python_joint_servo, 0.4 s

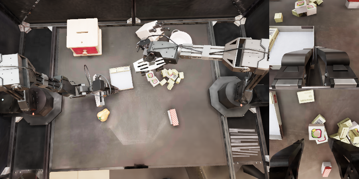R joints -18 19 5 3 68 55, 122 -71 74, -9 -3 -100, 26 -97 0, 48. L joints 10 14 66 4 -53 1, 54 95 28, 10 -90 -43, -99 -11 1, 1. Camera -146 15 917, 22 -1 -98, -4 -100 0
right.servo_j([-0.323, 0.328, 0.090, 0.060, 1.194, 0.952])
right.gripper.move(0.048)
left.servo_j([0.171, 0.240, 1.151, 0.074, -0.929, 0.012])
left.gripper.move(0.001)

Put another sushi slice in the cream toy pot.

right.servo_j([-0.328, 0.378, 0.080, 0.063, 1.192, 0.958])
right.gripper.move(0.049)
left.gripper.move(0.000)
